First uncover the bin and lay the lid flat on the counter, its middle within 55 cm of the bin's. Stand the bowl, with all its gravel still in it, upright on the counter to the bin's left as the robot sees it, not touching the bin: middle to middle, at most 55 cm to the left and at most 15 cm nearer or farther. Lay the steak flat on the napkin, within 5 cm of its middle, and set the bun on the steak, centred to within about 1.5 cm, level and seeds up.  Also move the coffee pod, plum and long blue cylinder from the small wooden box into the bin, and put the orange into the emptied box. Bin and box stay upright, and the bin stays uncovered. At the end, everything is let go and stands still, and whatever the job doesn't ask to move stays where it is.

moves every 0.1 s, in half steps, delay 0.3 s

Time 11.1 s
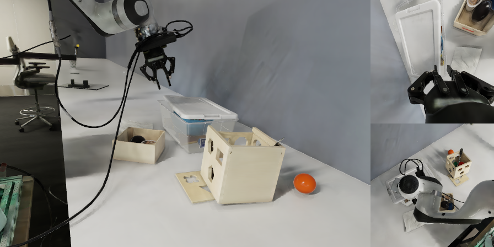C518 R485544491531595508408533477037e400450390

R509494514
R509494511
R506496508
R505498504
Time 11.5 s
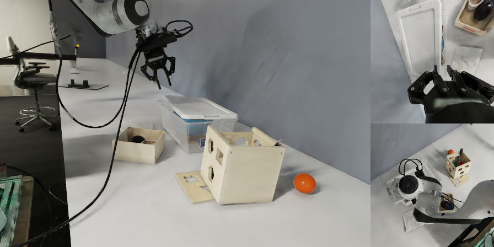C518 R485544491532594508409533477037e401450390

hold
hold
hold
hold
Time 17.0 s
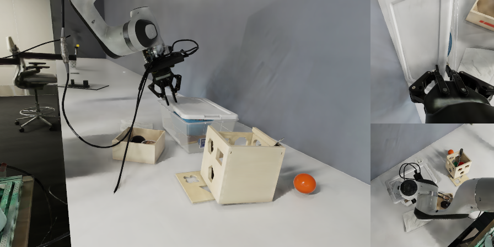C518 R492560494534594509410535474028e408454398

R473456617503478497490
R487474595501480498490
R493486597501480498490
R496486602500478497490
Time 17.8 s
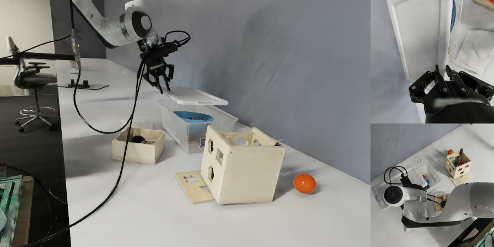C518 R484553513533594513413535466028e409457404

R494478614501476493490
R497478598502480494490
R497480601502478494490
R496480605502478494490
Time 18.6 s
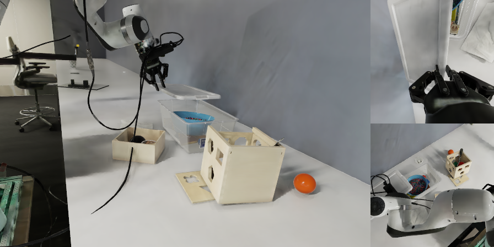C518 R477554535533593519419538456028e412466416

R494480617502476494490
R497478598502480494490
R497488601502480494490
R497496604504480495490
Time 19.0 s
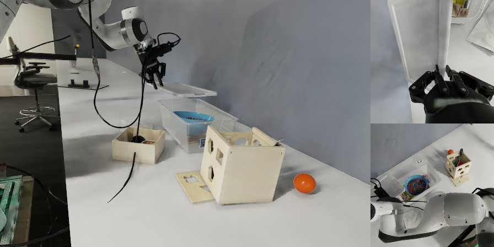C518 R474555546532592521422539450028e413472422

R495504612504478495490
R501498591504482495490
R507520575503484497490
R510540559501488498490
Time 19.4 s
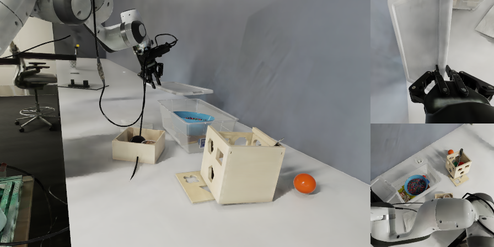C518 R471557558532592523426539445028e413481429

R514556551501488498490
R515538544501490498490
R515542537501490498490
R517542533504490498490
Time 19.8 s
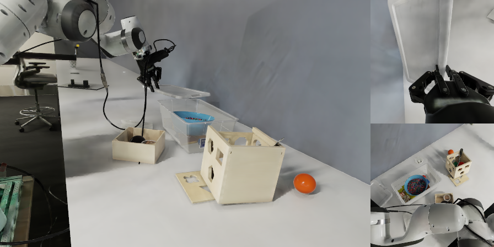C518 R469564565531592524428539442028e414490436

R516544527504492498490
R516540527504492498490
R519530527505492497490
R520520528507492495490
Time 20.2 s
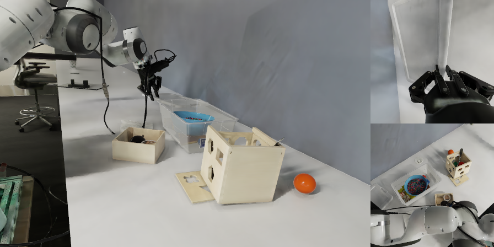C518 R468574567529593522428537441028e414497439

R522510530508492497490
R522502530508492497490
R520500528507492495490
R519502524505492497490
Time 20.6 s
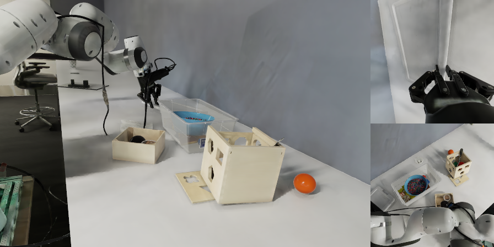C518 R468584567527594521428534440028e415502440

R517506523505492497490
R517508520504492495490
R516510519504492495490
R514508517503492497490
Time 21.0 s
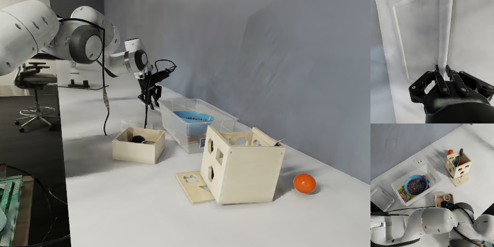C518 R468586568527594522428535440028e415504441

R514504517503494497490
R512502516503494497490
R512500516503494497490
R511500515503494497490
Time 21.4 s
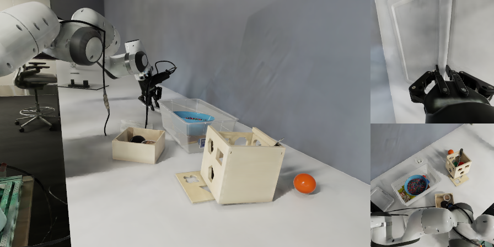C518 R469587568528593522428536440028e415505441

R511500515503494497490
R511500515503494497490
R508498512501494498490
R505496510
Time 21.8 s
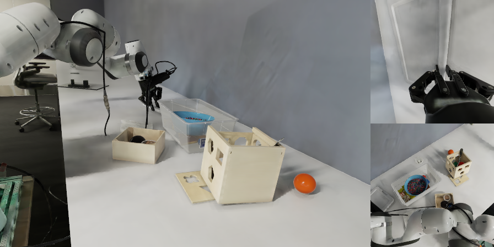C518 R469588568528593523428536440028e415506441

R502496507
R499496502
R497496500
R497496497
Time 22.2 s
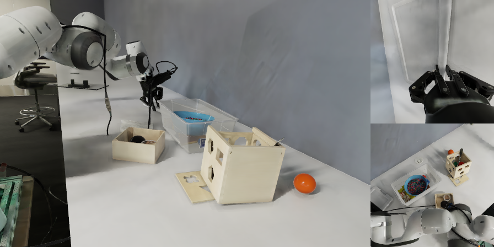C518 R471588570529593524430537439028e416508442

R497496497
R497496497
R497496497
R497496497
R497498497
R497498497
R497498497
R497498497
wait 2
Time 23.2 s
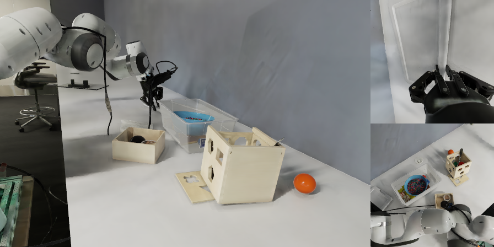C518 R471588570529593524431537438028e416509442

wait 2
R498498499502500501514
R497498497502500501510
R497498497502500501510
R500498497500500500505
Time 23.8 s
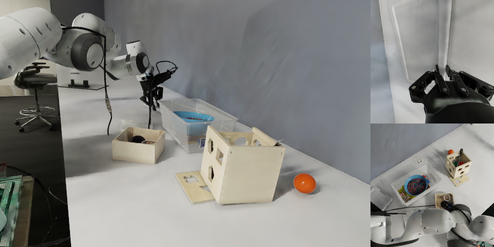C518 R471588570528593524431537438028e416509442

R495480490
R491460486
R480424477497514503500
R471392467495528506500
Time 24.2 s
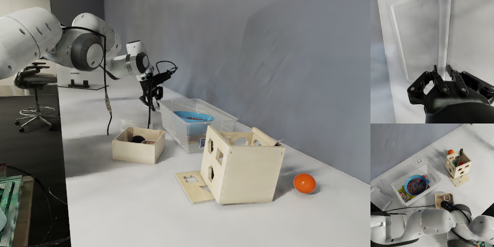C518 R470588571528593524430537439038e415509442

R467376456489542509500
R464368453488548511500
R479386445490552512500
R501406440491554511500
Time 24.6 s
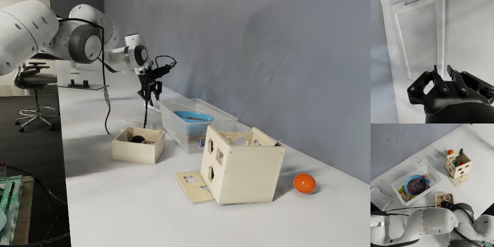C518 R468581569527594522427535441038e415504441

R528434431494554510500
R543452426495554509500
R541470443498542506500
R545478436496540507500
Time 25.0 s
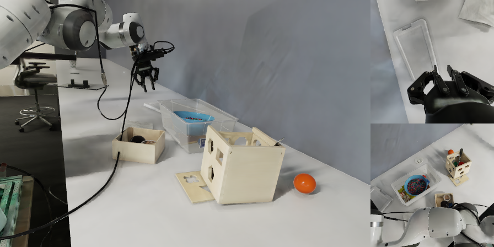C518 R462561559522597508412523459038e412495439

R546482429496542507500
R542484430496540507500
R547484424496540507500
R549486418496540507500
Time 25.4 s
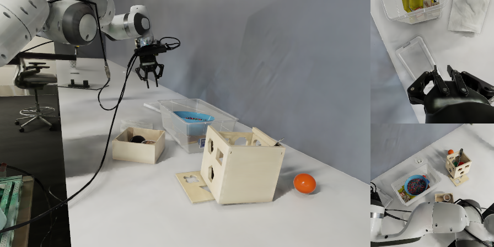C518 R467556549517599501404517477038e414492436

R548488420498540506500
R552490415499540507500
R553492411498542509500
R550492411499540507500
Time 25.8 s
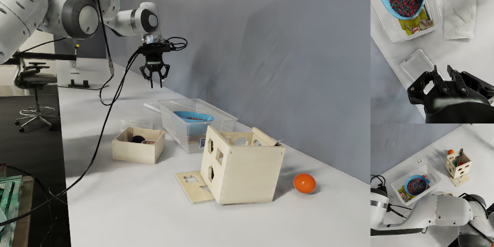C518 R472555541512599497401511492038e416488433

R552492410499540507500
R552492410499542507500
R551492414501540508500
R552492413501542508500
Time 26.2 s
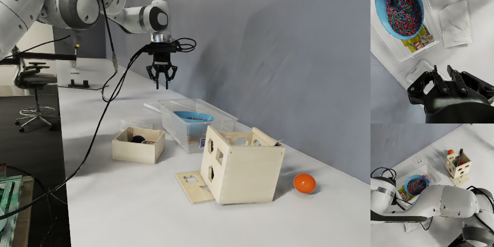C518 R481554528504600495401504511038e420482427

R553492411501542508500
R552492415502540507500
R551492414502542507500
R551492414502542507500
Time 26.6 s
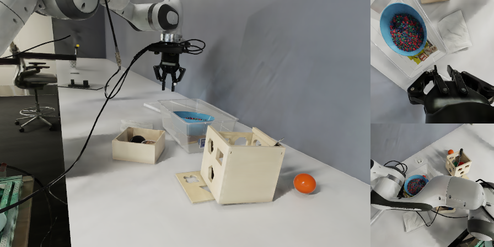C518 R488553516496600495404498528038e423477420

R549492418503540505500
R552492418505542507500
R555494418505542507500
R555494421506542505500
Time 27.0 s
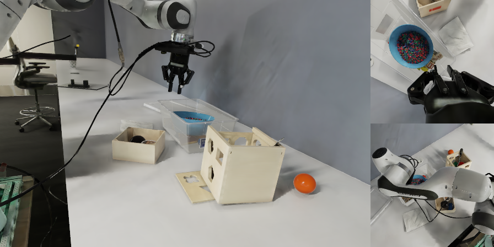C518 R495552504489599497411492545038e425473414

R557494419506542505500
R558494418506542505500
R557494425506542502500
R558494424506542502500
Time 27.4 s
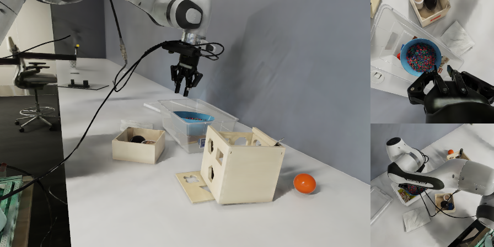C518 R501551491483598502421485560038e427470408

R560496422509544502500
R559496426509542502500
R561496423509542502500
R559494426507540501500
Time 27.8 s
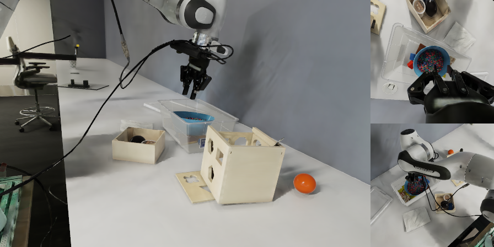C518 R508551480478597508434479572038e429468403

R555496434506538500500
R546496447504532498500
R539496457504528498500
R534498466503526497500
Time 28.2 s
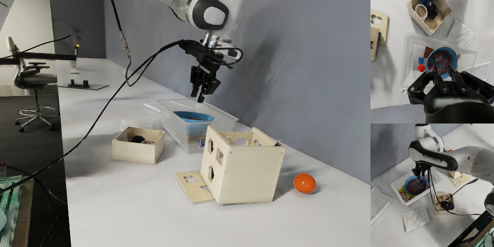C518 R515550468476596517448473581038e430466398

R533498471503524497500
R531498474501520496500
R529498475501518496500
R528498477501518496500
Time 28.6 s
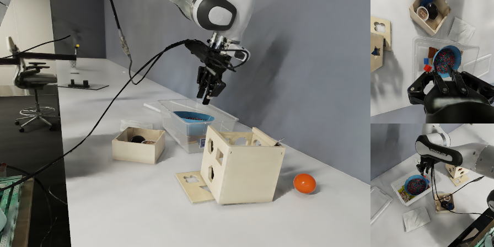C518 R519549462476595521457470585038e430465395

R530498478501518496500
R530498478500516497500
R527498481498514496500
R523498486498512496500
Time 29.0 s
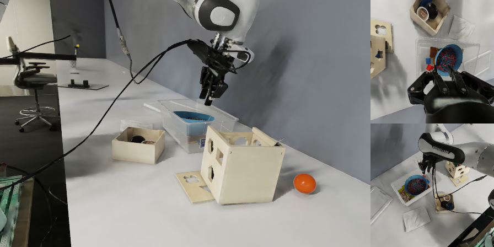C518 R521549459476594524462468587038e430464393

R521500491498512496500
R519500493498510496500
R519500493497510495500
R519500493497508495500
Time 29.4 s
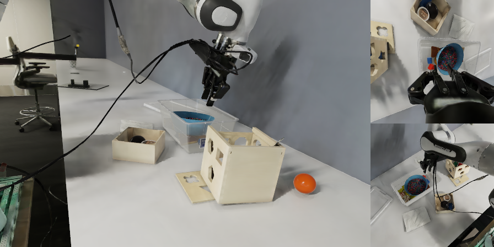C518 R522549457477594526465467588038e430464392

R517500493497508495500
R511500494498504496500
R505500497
hold
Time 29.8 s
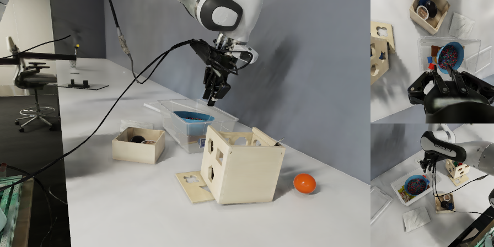C518 R523549457478594526467467589038e430464392

hold
hold
R493520505496498499491
R488536508494498498491
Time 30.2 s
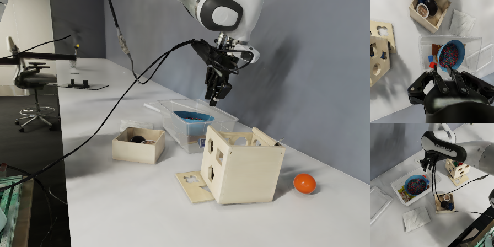C518 R525549457480594527468468589038e430464392

R481562516494498498493
R479574519494500498500
R480576517
R485562514496500499500
R492552509
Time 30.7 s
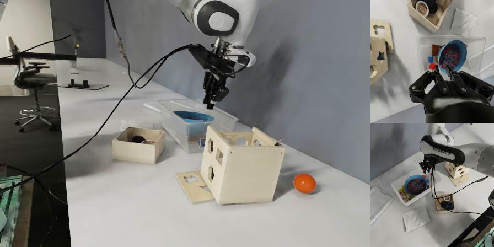C518 R523554458480595525468470590029e430464393

R498544509
R501540508
R503536508
R505534510
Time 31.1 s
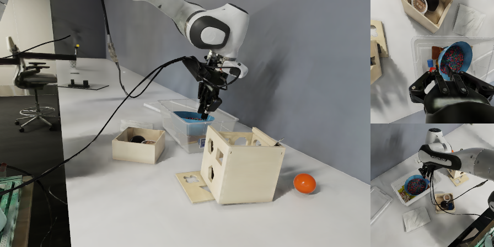C518 R519562460481595523468471590029e429464395

R504532511
R505530512
R505530512
R505528512
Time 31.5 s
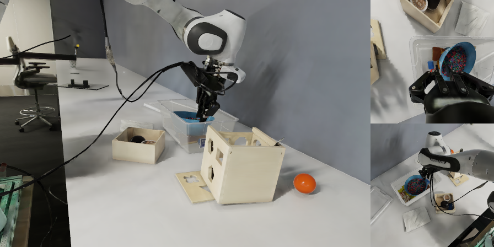C518 R518566461481596523468472590029e429464395

R506522511
R506516511
R508512509
R508510509
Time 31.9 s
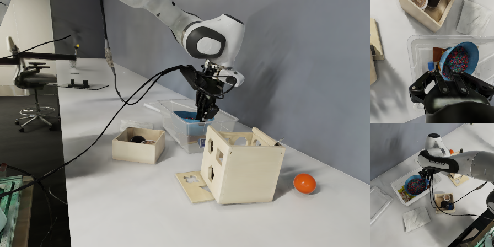C518 R518569461482596522468473591029e429465396

R508510509
R508508509
R508502509
R508498507
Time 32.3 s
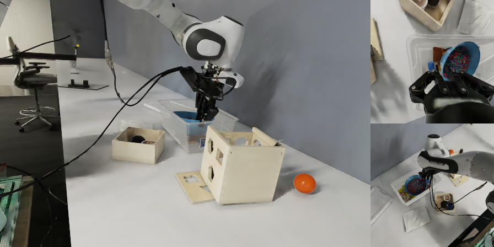C518 R518570461482596522468473591029e430465396

R506496502
R503496500
hold
R497498497
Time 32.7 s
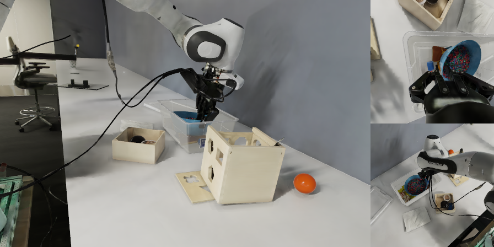C518 R519571463482596522467473590029e431466397

R494500498
R494500498
R493500499
R496500499
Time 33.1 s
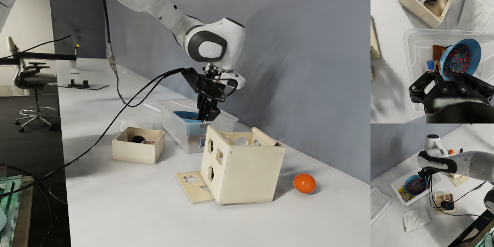C518 R520571462482596523468472590029e431466397

R496498499
hold
hold
hold
hold
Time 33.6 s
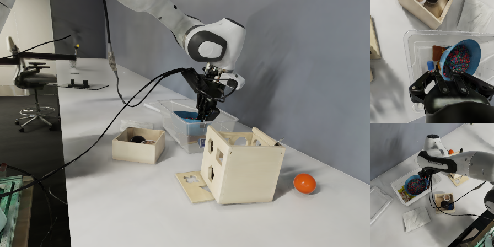C518 R519571462481596523468472590029e431466397

R500498500500498500471
R500498500500498500471
R500498500500498500473
R500498500498500499481
R501498498498500499490
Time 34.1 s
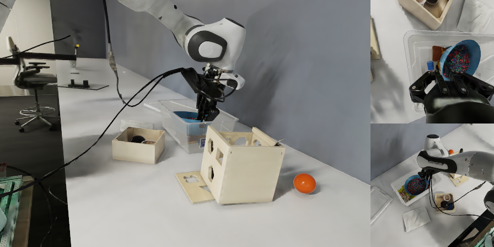C518 R519571462481596523468472590027e431466397

R500500497498500499495
R500500497498500499495
R500500497498500499495
R500482497
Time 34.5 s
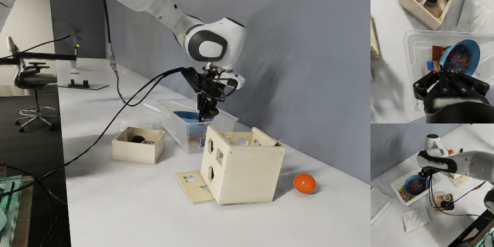C518 R519571463481595523467472590004e431466397

R500462497
R500422497
R498384496
R493350502
R488330511
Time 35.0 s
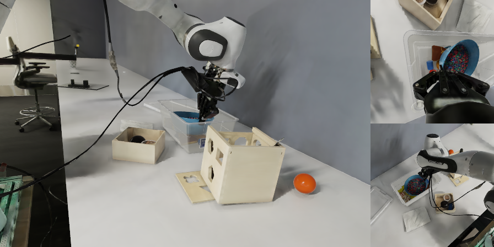C518 R519570463481595523467472590004e431466396

R469350529500506497495
R454382544503508497495
R443416557501508498495
R432448566501508498495
